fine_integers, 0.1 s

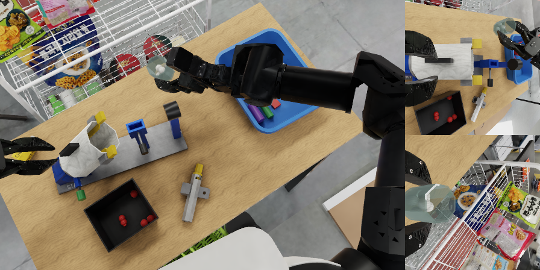R 642 -206 128, 76 32 -57, 55 -78 29, 56. L 555 144 209, -17 -70 -69, -97 24 -1, 26. Camera 137 6 1077, 28 -19 -94, -57 -82 0
64193,-20592,12792,-25703,-10242,-14452,5603,55517,14368,20942,14953,-19204,6455,2625

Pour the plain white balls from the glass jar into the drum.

63733,-17061,15680,-23672,-14472,-14163,1479,55519,14395,20920,14940,-19210,6461,2746
